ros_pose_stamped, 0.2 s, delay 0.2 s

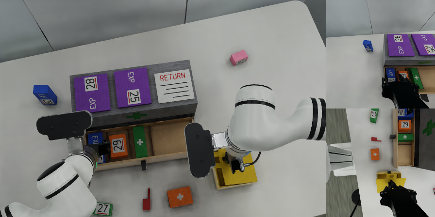R 295 -151 92, -1 -7 -100, 100 -6 0, 9. L 397 156 68, 43 -3 -90, -7 -100 0, 46. Camera 164 37 900, 33 -7 -94, -22 -98 0
right_pose: {position: {x: 0.2952, y: -0.1508, z: 0.0916}, orientation: {x: 0.727, y: 0.686, z: -0.026, w: 0.023}}
right_gripper: {position: 0.0089}
left_pose: {position: {x: 0.3969, y: 0.1557, z: 0.0679}, orientation: {x: 0.975, y: -0.033, z: 0.221, w: 0.007}}
left_gripper: {position: 0.0464}

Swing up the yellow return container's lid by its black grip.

right_pose: {position: {x: 0.2952, y: -0.1736, z: 0.1070}, orientation: {x: 0.728, y: 0.676, z: 0.081, w: -0.076}}
right_gripper: {position: 0.0022}
left_gripper: {position: 0.0466}
